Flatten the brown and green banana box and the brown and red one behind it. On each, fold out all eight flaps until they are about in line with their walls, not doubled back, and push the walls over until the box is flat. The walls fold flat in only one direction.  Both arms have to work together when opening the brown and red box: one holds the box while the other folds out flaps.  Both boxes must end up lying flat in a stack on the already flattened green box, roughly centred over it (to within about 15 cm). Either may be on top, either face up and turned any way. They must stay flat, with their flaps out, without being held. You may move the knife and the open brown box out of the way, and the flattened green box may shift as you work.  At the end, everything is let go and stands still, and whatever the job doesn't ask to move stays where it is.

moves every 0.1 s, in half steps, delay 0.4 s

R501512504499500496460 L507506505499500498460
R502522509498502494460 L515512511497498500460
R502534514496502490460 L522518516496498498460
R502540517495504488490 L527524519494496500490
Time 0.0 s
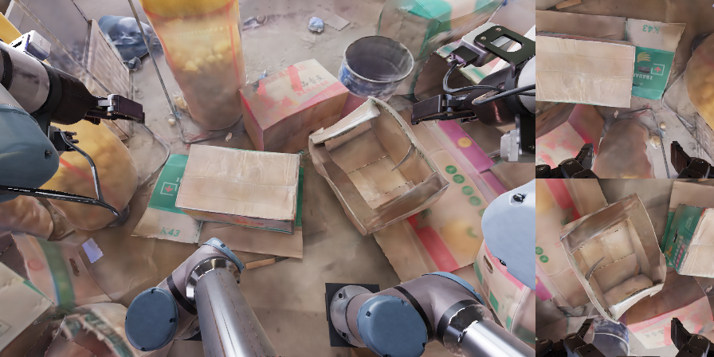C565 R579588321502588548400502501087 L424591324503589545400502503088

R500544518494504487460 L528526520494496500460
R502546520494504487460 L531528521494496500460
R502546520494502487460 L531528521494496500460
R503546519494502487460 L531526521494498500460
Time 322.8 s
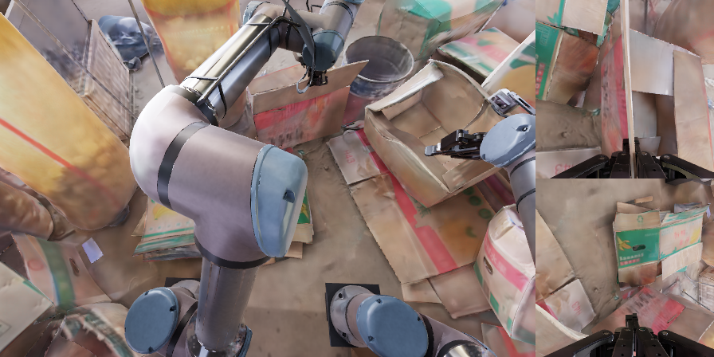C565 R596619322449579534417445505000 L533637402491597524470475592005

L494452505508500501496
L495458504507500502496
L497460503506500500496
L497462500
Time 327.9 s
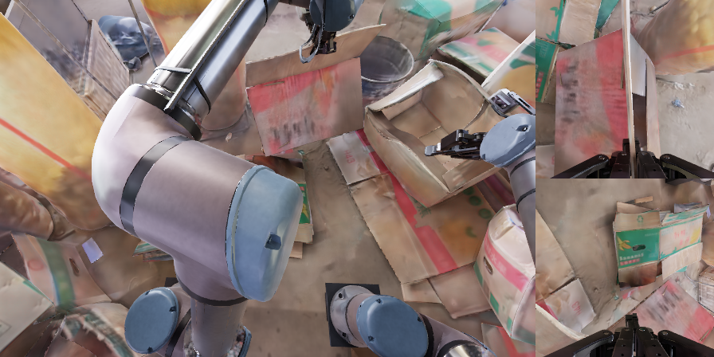C565 R596619322449579534417445505000 L531605397489594533471465589005

L497474463494508500496
L497476460494508500496
L496476459494508500496
L497476457494508500496
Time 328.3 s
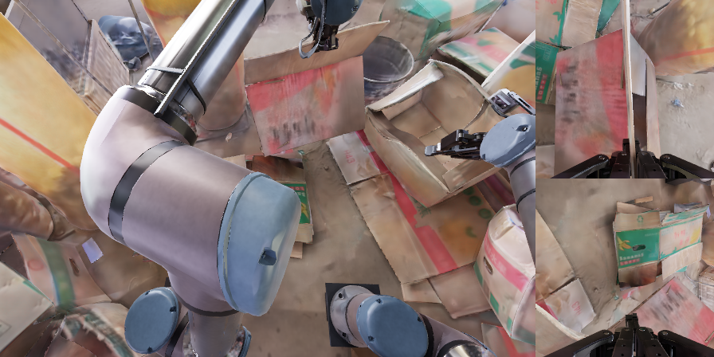C565 R596619322449579534417445505000 L531601394490594533473466590005

L496476459494508500496
L496476459494508500496
L496476459494508500496
L496476459494508500496
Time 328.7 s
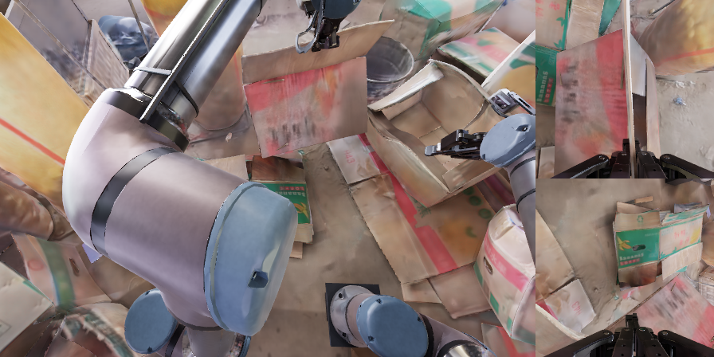C565 R596619322449579534417445505000 L530598389491595531476467591005

L496476459494508500496
L494476457493508498496
L494476457493508498496
L494476457493508498496
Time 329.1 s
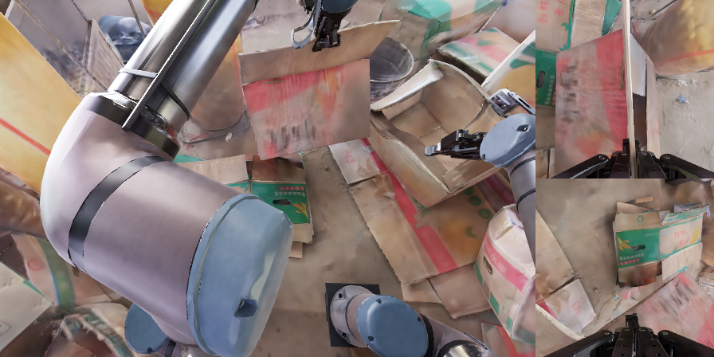C565 R596619322449579534417445505000 L530594384492595530479469593005

L494478460494508500496
L490480461494512500496
L484482461494516500496
L480484462494520500496
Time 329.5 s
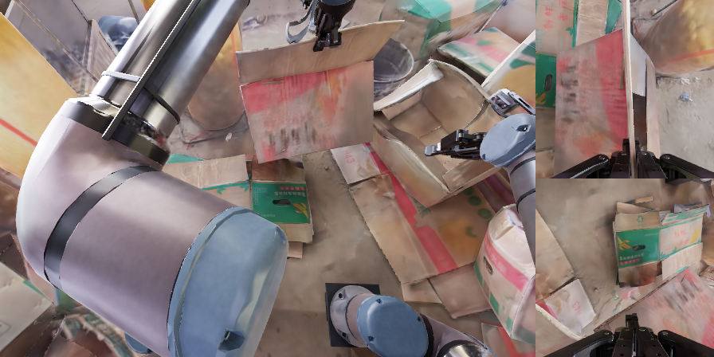C565 R596619322449579534417445505000 L529591379494596528481471594005

L474486461494522500496
L477488464497522500496
L471490467497526500496
L468494470497530500496
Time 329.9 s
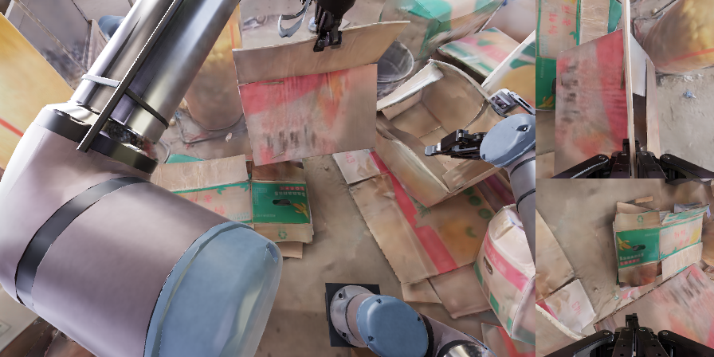C565 R596619322449579534417445505000 L528588375495596527486473595005

L463496473497534500496
L466498476497530500496
L465500478498532501496
L463500479498532501496
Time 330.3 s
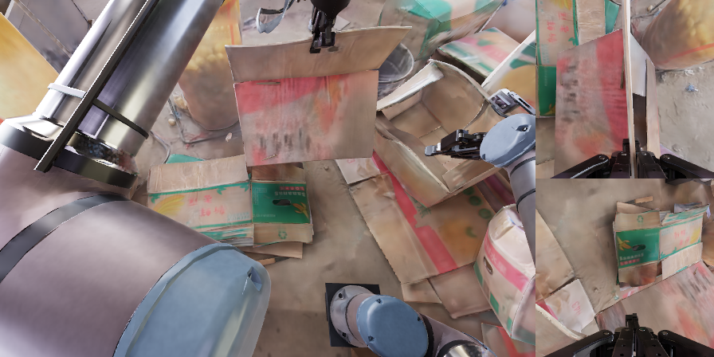C565 R596619322449579534417445505000 L525586370498597526496474597005

L460502479498534501496
L463502479498532501496
L460502479497534500496
L460502479497534500496
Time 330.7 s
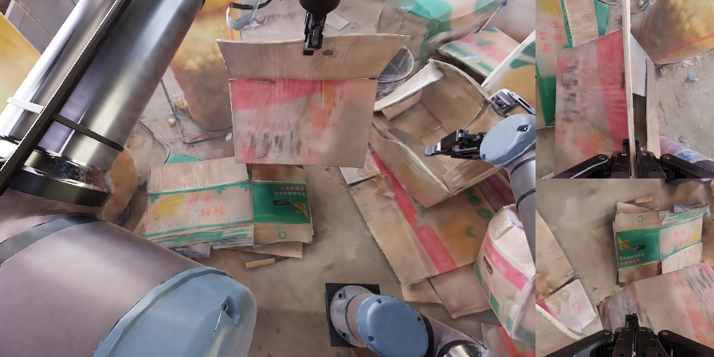C565 R596619322449579534417445505000 L521585368501597525509475596005

L459502477497534500496
L462502480497532500496
L460502479498532501496
L460502479498534501496
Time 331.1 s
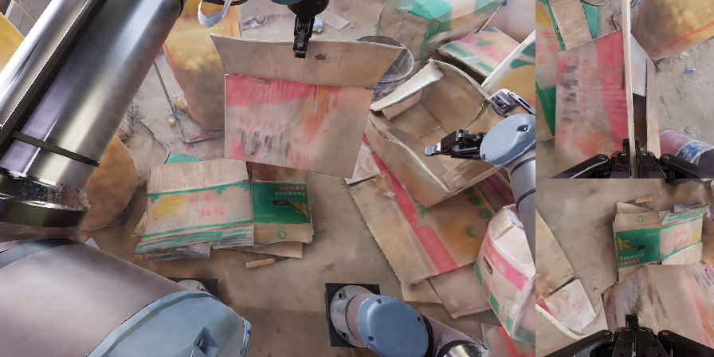C565 R596619322449579534417445505000 L516585365504597524522475594005

L459502477497536503496
L463502479497532500496
L462502478496534501496
L460504476497534500496
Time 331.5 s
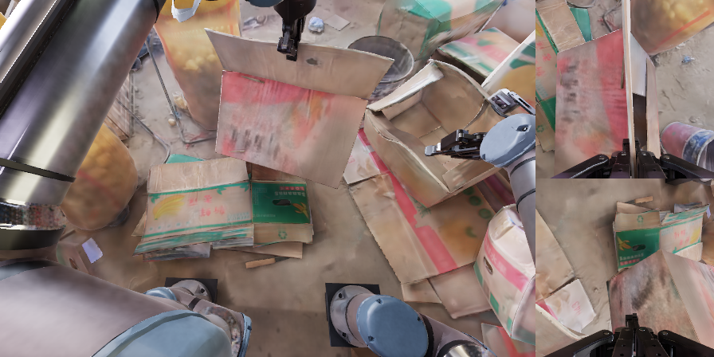C565 R596619322449579534417445505000 L511585362507597523535476591005

L458504476497536500496
L462504478497532500496
L462504478497532500496
L462502478496534501496
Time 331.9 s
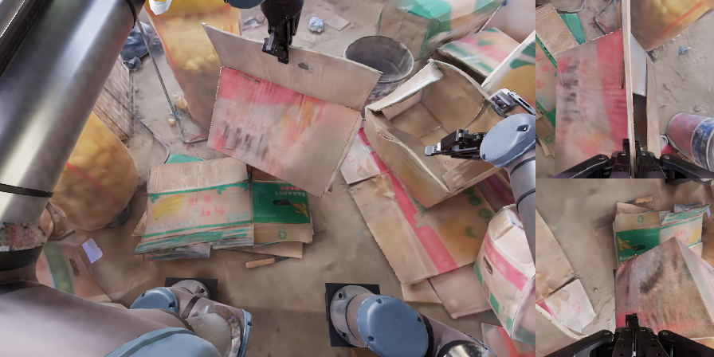C565 R596619322449579534417445505000 L507585360510597521548477585005

L459502477497534503496
L462502478498532501496
L460504476498534501496
L460504476497534500496
